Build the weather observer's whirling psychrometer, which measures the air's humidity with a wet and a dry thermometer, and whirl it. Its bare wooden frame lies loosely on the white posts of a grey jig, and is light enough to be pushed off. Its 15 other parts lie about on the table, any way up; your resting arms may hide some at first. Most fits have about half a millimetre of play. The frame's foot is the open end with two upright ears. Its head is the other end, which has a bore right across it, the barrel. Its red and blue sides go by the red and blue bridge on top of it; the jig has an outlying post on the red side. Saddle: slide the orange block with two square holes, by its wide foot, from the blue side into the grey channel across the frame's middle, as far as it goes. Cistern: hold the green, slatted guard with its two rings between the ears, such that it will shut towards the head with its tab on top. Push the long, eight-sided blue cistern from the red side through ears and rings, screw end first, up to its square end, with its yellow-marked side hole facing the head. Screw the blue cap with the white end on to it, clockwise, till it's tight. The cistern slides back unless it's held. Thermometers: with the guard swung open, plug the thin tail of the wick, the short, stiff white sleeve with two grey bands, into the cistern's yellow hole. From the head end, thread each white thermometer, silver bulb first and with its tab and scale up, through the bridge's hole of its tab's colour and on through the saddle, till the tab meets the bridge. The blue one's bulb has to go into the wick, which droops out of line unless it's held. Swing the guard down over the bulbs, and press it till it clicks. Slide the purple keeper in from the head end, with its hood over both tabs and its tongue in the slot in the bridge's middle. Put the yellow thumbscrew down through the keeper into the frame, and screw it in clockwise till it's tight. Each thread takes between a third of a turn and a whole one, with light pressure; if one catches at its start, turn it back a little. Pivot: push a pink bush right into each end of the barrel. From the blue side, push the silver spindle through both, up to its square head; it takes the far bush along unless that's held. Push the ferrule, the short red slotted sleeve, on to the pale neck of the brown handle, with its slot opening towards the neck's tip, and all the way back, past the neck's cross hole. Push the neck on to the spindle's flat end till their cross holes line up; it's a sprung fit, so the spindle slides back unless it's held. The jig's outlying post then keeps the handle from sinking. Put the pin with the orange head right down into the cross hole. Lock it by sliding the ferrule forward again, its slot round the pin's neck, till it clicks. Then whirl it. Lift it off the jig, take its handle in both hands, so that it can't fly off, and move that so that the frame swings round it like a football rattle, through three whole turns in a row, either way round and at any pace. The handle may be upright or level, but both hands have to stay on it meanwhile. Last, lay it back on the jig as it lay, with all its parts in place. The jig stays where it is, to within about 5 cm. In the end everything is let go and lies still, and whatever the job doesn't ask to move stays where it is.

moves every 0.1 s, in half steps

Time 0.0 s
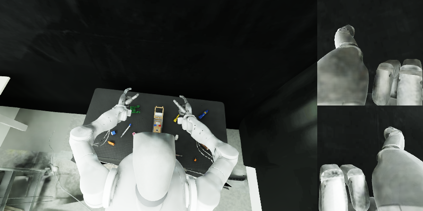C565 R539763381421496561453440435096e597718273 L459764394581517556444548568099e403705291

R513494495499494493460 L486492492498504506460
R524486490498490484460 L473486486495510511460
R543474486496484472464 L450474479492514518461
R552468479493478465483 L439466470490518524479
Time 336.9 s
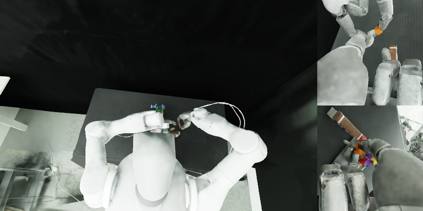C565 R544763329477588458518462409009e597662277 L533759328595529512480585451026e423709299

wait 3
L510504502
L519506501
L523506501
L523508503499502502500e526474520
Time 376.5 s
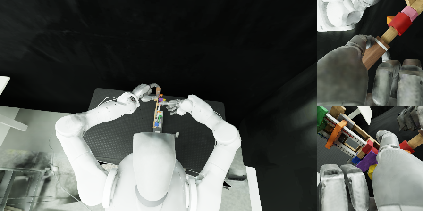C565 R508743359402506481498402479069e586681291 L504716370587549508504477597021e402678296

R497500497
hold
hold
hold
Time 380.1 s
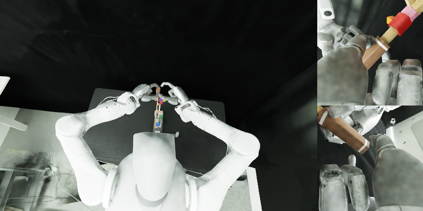C565 R507702364405520525479521405043e600675279 L504716370587549508504477597021e402678296

R473508508
R471508507
R483504504
R496502500
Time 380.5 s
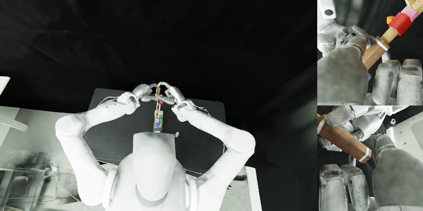C565 R503703365405520525480521404043e598677282 L504716370587549508504477597021e402678296

hold
hold
R498496504500500500483
R498494504500500500483
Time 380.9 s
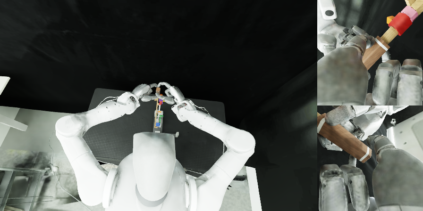C565 R503703366405520525479521404031e597677282 L504716370587549508504477597021e402678296

R497496501500500500489
R497496501
R497498501500500500476
R500498500500500500478
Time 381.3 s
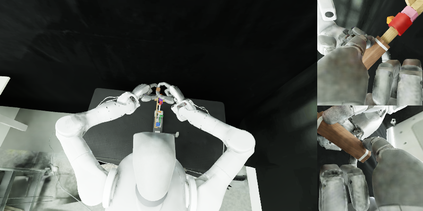C565 R502702366405520525479521405021e597676282 L504716370587548508504477597021e402678296

R500500500500500500481
R500500500500500500482
R500500500500500500482
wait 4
R500500500503500503490 L500500500501500503490
R501500498505500504490 L500500500503500503490
R503500499502500510490 L498500499502498510490
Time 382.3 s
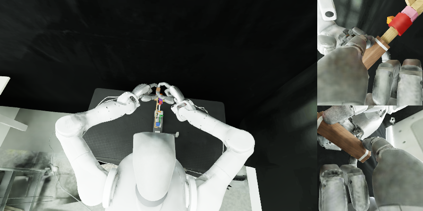C565 R503702366405517525479522405021e597678282 L504716370586550509504476597021e402677295

R506500500502498516490 L497500501504498517490
R508500501500496522490 L496500500500498522490
R508500501495496526490e509560495 L494500498495496526490
R509500504486496529490e510560491 L495498496486494529490
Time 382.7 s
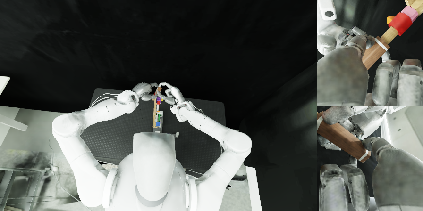C565 R504702366403502523478515404021e598686282 L503716370576564509505480598021e402671295

R512504507477494529490 L495500496476494531490
R509502510466494523490 L496498494468494524490
R505500513459492515490 L498498490461494516490
R502498516455492503490 L499498491455494503490
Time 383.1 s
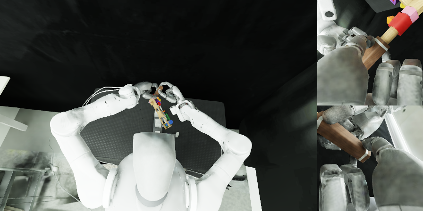C565 R505702369402494518483486403021e599689281 L502716368566575493502508600021e404666296

R499498517454492491490e506472496 L504498491454492491490
R496498516460494477490 L506498492460492477490
R490498513465492466490 L507498494466494468490
R485498509477492458490 L508500497477494458490
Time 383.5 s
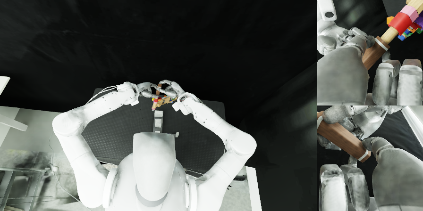C565 R504702371402514513483462409021e599681281 L503716367577560478500534594021e405669297

R482498506490492452490 L510498498488492451490
R481498499505492452490 L506500500502492453490
R483498495518492453490 L507500503515492454490
R486500492529492462490 L507502505529492462490
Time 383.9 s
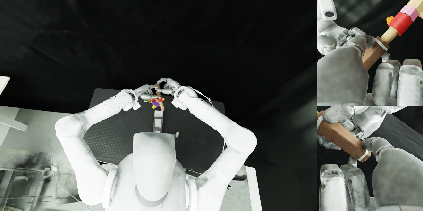C565 R501702371412547509475471407021e593669283 L505715367594528483508532594021e401679295

R488500488537492468490 L506500507539492469490
R494500484545492482490 L504502506545492482490
R496500483548492494490 L501502507548492494490
R503500484547492511490 L499502508548492509490
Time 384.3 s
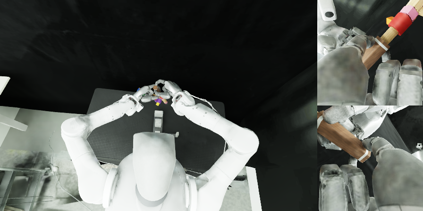C565 R499702368419553523480510403021e595668282 L506715369598519497504495600021e403686296

R509500484545492521490 L499502508545492521490
R514500488535492534490 L495500507536492533490
R515500491528492542490 L493502506528492542490
R515500495513492547490 L490500502512492549490
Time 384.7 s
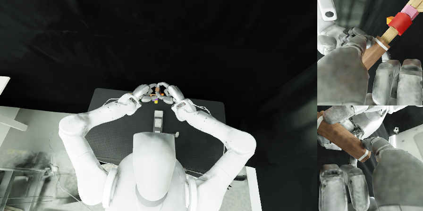C565 R502702366407524527479527406020e599681281 L504716370590543510503472596021e403679296

R518502499501492550490 L489500500501492550490
R516502503486492548490 L490498498487492547490
R515500506475492544490 L491500496475492544490
R511500511465492531490 L493498495464492533490
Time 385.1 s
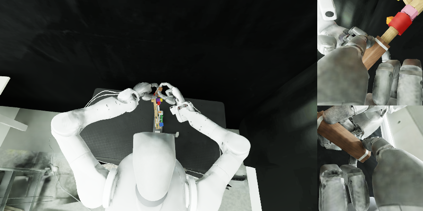C565 R505702367402495521478507403020e599693281 L503716369571571505505488599021e404666295

R507500514457492521490 L495498491458492523490
R504498517454492507490 L498496490456492507490
R499498517452492495490 L501496492454492496490
R496498516458492482490 L505498493458494482490
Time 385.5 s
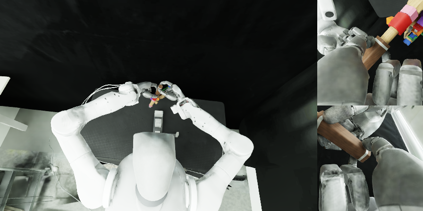C565 R505702370401501516484472405020e600688280 L502716367570570484500523597021e406664296

R492498514463492469490 L507498494462492471490
R485498509474492459490 L507500494473492460490
R482498506485492454490 L508498497485492453490
R482498501501492452490 L508500501501492452490
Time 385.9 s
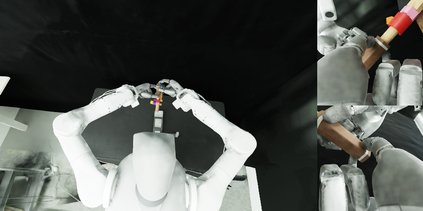C565 R503702372406533509478463410020e597676283 L504716367588542479504538592020e403672296

R482498497514492452490 L507500503511492453490e490542498
R484498491526492459490 L507500505524494458490e497540501
R486498487536492467490 L506500507536492465490
R491500485543492479490 L504502506543492479490
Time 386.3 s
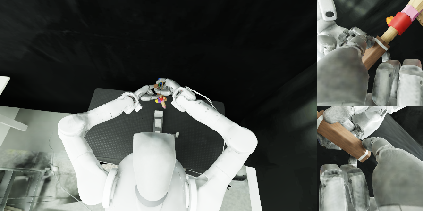C565 R500702370419556514476490403020e594669283 L506715368598518490507516598020e403681296

R496500483548492490490 L501502507548492490490
R503500484548492505490 L501502509548492505490
R504500484547490518490 L499502508547492518490
R510500487537492531490 L495502507539492532490
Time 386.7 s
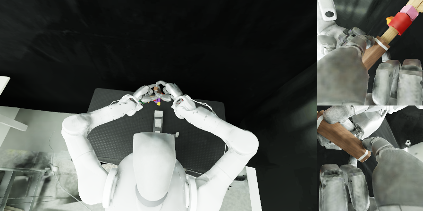C565 R500702367414543527481522404020e598674281 L505716370597526503502481598020e405682297

R514502488529492540490 L493502506530492541490e494462498
R516500494517492546490 L491500505517492546490e492446492
R517502496505492550490 L490500502505492550490
R516500503491492548490 L490498498491492548490
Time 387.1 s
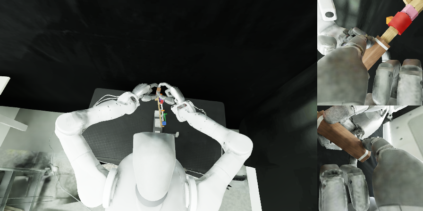C565 R504702366404509525478522405020e600689281 L504716370582557511505474596020e404670296

R515502506479490545490 L489498495479492543490
R511500509468492534490 L492498494468492534490
R508500512459492526490 L494498493459492526490
R505498515454492511490 L498498490453492513490
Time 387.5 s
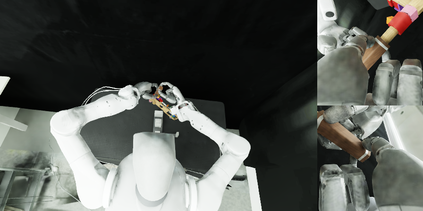C565 R506702368402493519481491402020e600694280 L502716369567574496503502600020e406661296

R500498515451492499490 L500498489452492501490
R496496516457492484490 L503498493456492486490
R491498516462492473490 L507498494462492473490
R486498512472492462490 L507498494471494462490
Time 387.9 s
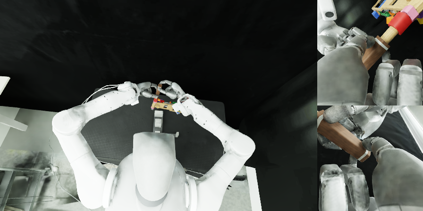C565 R504702371402513513483463409020e599685281 L503716367577560478500534594020e406664297

R484496506482492455490 L508498497480492455490
R482498501496492453490 L509498499496492453490
R481498499508492451490 L508500501509492452490
R482498492522492457490 L507502503522492457490
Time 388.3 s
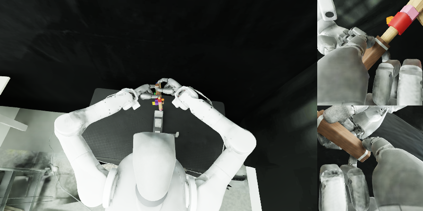C565 R501702371412547509475471408020e595674283 L505715367594529483507532594020e403674296

R486498487533490462490 L507500505533492464490
R489500485541492476490 L504502506541494476490
R494500484547492487490 L503504508547492487490
R501500483549492503490 L501502509548492501490
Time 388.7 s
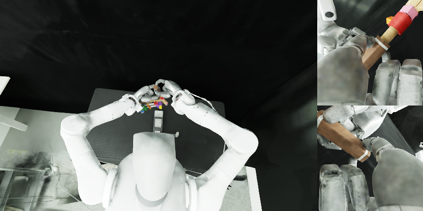C565 R500702368419555521479505402020e596671282 L506715369598518495505500600020e404682297

R503500484548492514490 L499502508547492513490
R508500486540492528490 L497502507540492528490
R514500488532490537490 L495500507534492538490
R515500491520492545490 L492500503520492545490
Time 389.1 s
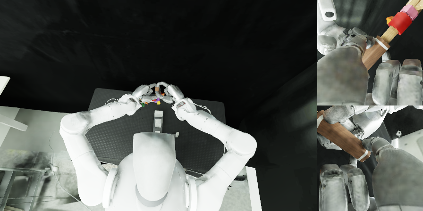C565 R502702366408529528480527406020e600682281 L505716370592538508502473596020e405676298

R516502494508492549490 L491500501509492550490e495436491
R515500500495492548490 L489498500495492548490e498436488
R516502504483492545490 L490500498483492545490
R511500509469492537490 L492498494469492537490
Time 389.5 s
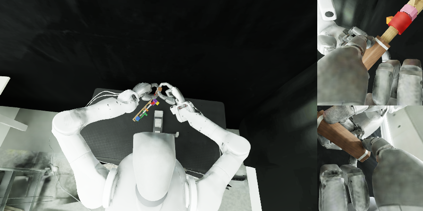C565 R505702367403498522478511403020e600694280 L503716370573567508505483598020e406663296

R508500512462492529490 L492498492461492531490
R505498515456492516490 L497498492456494516490
R502500516453492504490 L499498491453492504490
R499498513463492495490 L501498492463494495490
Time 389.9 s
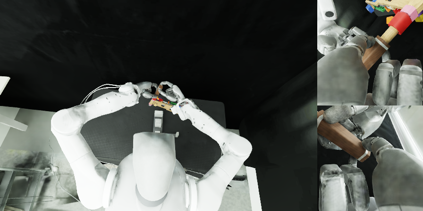C565 R506702370402496518483477404020e601694279 L502716368567573488500516599020e408658296

R498496510476494490490 L502498494475496492490
R498498504488498493490 L501500498487498495490
hold
hold
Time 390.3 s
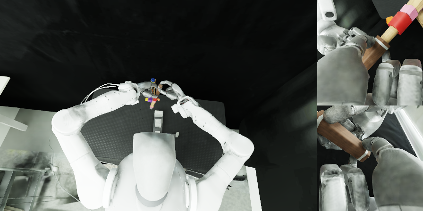C565 R505702370401502516484470406020e601690280 L502716367570569482500525597020e408659296

hold
hold
hold
R498500504492498494490 L501500498492498492490
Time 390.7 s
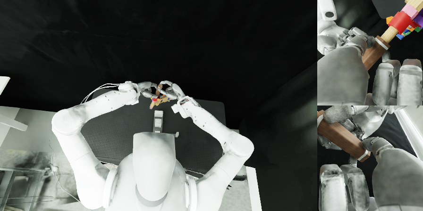C565 R505702370401502516484470406020e601691280 L502716367570569482500525597020e408659296

R495500507484496487490 L503500497484496487490
R491498507482494477490 L505500498482496477490
R489498506483494469490 L506500496483494469490
R486498503490494463490 L506498496490494463490
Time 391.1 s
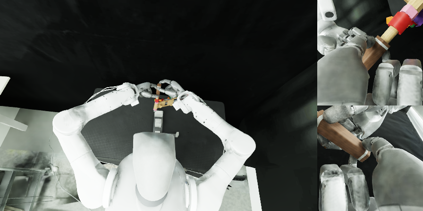C565 R504702372403523511481461410020e598682282 L504716367583552477502537593020e406664297

R484498502496492459490 L507498499496494459490
R484498497507492457490 L508500501507494457490
R483498493518492458490 L508500501516492457490
R486500487530492465490 L506500502528492464490
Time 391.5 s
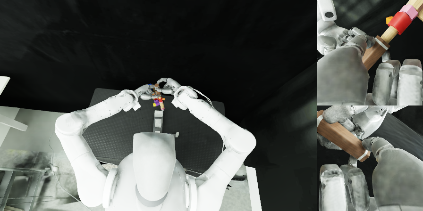C565 R501702371414551510475476406020e595673284 L505715367596525485507528596020e404674297

R487500486538492471490 L504502506537492470490
R494500484543492486490e507484490 L503502508541494485490
R498498484545492497490e514500487 L501502507545494497490
R504498484541492511490 L500500506542494509490
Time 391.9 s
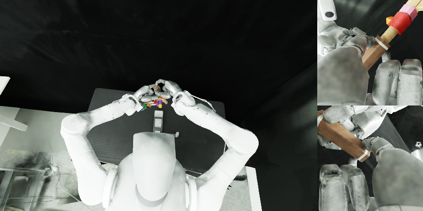C565 R500702368418552522479509403020e596672282 L506715369598520497504496600020e405680298

R506502485535494519490 L498504506535494519490
R509502489527494524490 L496502505527494524490
R509500493519494527490 L496502505521494528490e493480495
R509500495512496527490 L495500502512496527490e493476495
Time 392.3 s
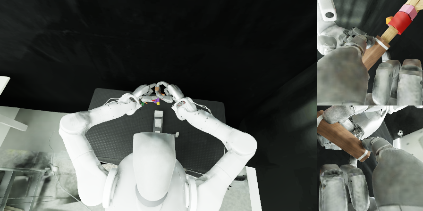C565 R501702366410534527480523405020e600680281 L505716370593535505503478598020e405677298

R508500497505496524490 L493500501505496524490
R505500498501498518490 L495498502501496518490
R504500500499498513490 L497500501499498513490
R502500501500498506490 L497500501500498506490
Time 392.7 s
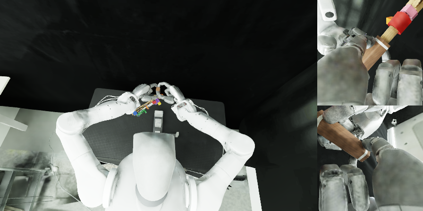C565 R503702366405520526479522405020e600686280 L504716370587548508504477597020e405671297

hold
hold
hold
hold
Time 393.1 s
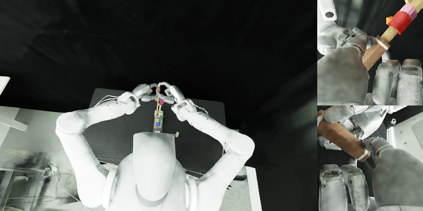C565 R503702366405520525479522405020e600686280 L504716370587548508504477597020e405671297

hold
hold
hold
hold
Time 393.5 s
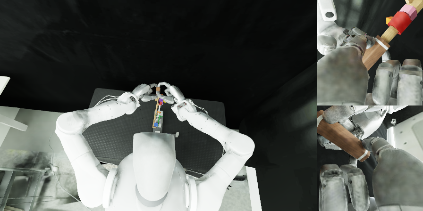C565 R503702366405520525479522405020e600686280 L504716370587548508504477597020e405671297

hold
hold
hold
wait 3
R500500500500500500514
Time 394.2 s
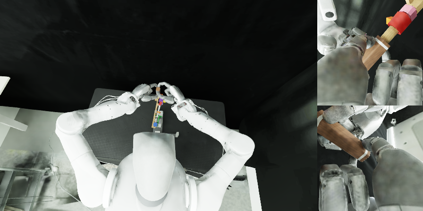C565 R503702366405520525479522405020e600686280 L504716370587548508504477597020e405671297

R500498500500500500507
R502502501500500500525
R504506500500500500518
R504506500500500500510
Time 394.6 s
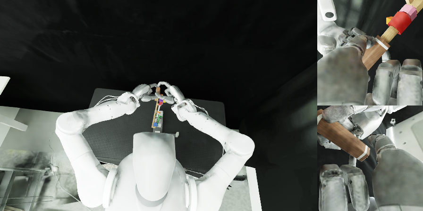C565 R503702366405520525480522405040e600687280 L504716370587549508504477597020e405671297

R503504499
hold
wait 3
R519490495
R538476488
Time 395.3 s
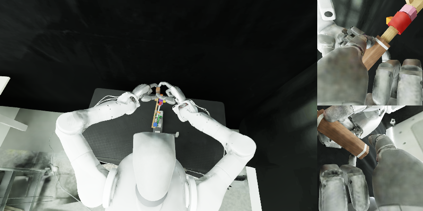C565 R505701365405520525480522405041e602686279 L504716370587548508504477597020e405671297

R540504497482502501500
R533540510463504500500
R524568515452504499532
R519580517448504500532
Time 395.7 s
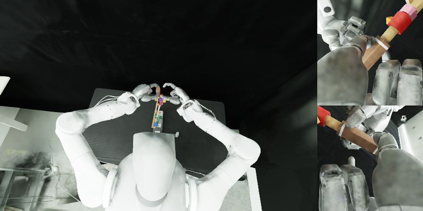C565 R512710367406526521477495403063e605686276 L504716370587548508504477597020e405671297

R515586511445502501517
R513584505445502503500
R516582498442502504500
R516578494441502506500
